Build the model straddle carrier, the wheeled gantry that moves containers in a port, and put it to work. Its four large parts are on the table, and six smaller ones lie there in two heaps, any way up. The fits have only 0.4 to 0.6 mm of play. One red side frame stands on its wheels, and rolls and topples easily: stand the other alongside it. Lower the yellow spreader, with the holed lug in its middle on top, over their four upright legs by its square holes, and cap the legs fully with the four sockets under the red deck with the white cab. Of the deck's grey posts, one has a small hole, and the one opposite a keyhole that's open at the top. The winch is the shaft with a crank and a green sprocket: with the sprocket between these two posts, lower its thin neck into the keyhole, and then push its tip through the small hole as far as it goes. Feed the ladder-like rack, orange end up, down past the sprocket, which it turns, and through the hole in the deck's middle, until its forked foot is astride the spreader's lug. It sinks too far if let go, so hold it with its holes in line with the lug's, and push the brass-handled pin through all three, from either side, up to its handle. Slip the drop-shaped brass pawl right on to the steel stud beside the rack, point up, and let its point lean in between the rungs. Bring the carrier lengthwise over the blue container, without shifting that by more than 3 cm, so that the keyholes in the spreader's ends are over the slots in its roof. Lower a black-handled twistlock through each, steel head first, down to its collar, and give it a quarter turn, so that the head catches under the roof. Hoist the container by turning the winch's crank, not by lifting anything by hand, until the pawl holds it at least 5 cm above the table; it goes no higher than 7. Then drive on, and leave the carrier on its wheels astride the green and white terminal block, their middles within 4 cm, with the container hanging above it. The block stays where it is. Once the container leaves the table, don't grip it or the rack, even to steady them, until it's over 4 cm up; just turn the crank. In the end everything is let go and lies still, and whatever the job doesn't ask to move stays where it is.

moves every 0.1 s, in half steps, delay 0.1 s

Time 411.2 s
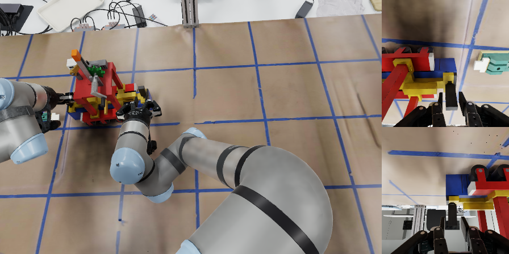C566 R450673354493548587400501491032 L384674355494588548401499490032

L504444469
L503446470
L502462477
L501474485
L500486491
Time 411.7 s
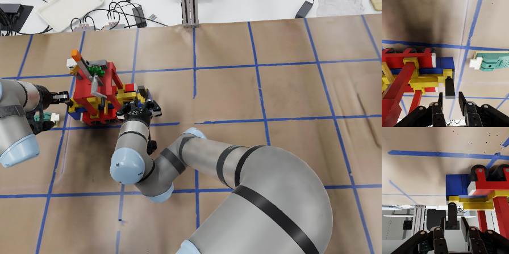C566 R450673354493548587400501491032 L384667351494588548401499490032

L500492496
L501496498
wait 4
R505484494 L501480498
R510466487496500500500 L503462495502500501500
R537440478487500499500 L511424485512506503500
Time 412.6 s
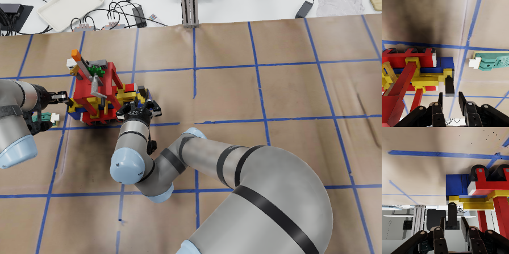C566 R450672353493548587400501491032 L384665350494588548401499490032

R561420469480500500500 L521390479523510508500
R598406465472500498500 L547364462541518517495
R627396460468500498500 L572348446554524526495
R653396462464500496500 L603360431570530535495
R668400462461500497500 L629378419581534545490
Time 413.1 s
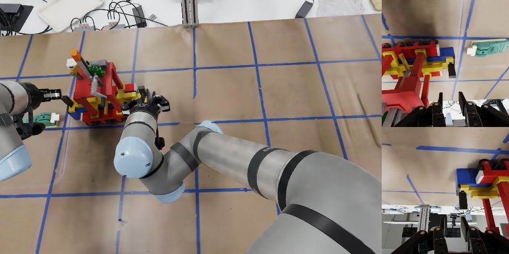C566 R462659349493559581400501491032 L390647345492577563400493497029

R679406463460500496500 L646414416585532549500
R640432471468500498500 L619444430569526541500
R643436473468500498500 L620468433569522541500
R602456480478500499500 L592484446552516531504
R618454478474500499500 L592504455554514535505
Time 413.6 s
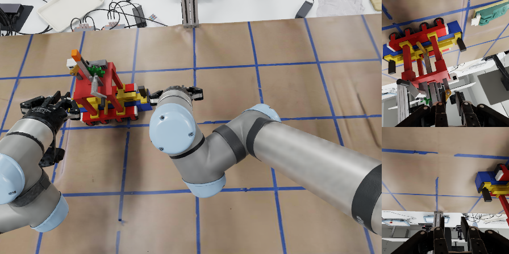C566 R485646344494572569400501491032 L409637335490545589405470504022

R589466485481500498500 L578512462545510530505
R612460482477500498500 L588528464552510535505
R586470487481500498500 L575528467545506530500
R602468486477500498500 L573550477549506532500
R611468484474500499500 L570570487552504535500
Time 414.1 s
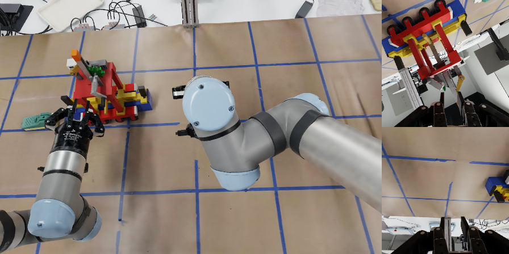C566 R500641342495580560400501491032 L421639330489520597411454499027

R606478486472500498500 L554574499542502529500
R599486487474500499500 L539576505530502521500
R569494490480500500500 L524558505519500511500
R545498494487500499500 L512540503510500507500
R523498498494500499500 L505524503
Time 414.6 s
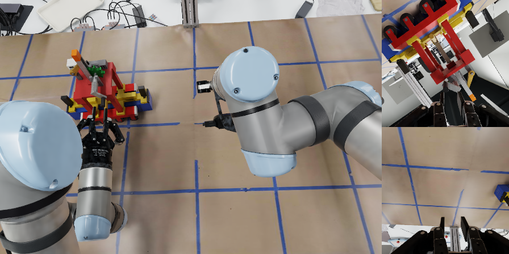C566 R514639340496587550400501491032 L428649331489501599417444491027

R512498499 L502512501
R506498501 L502506501
L502504501
hold
hold
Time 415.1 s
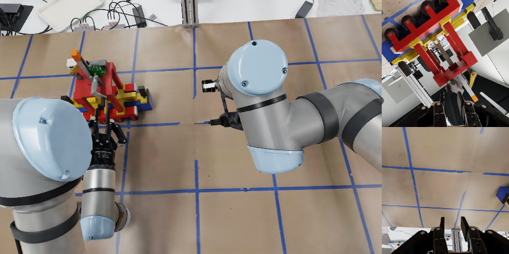C566 R515638340496587549400501491032 L428650331489500599418444491027

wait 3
L499500513499500497500
L496498527
L496498538
L494496546
L494496546
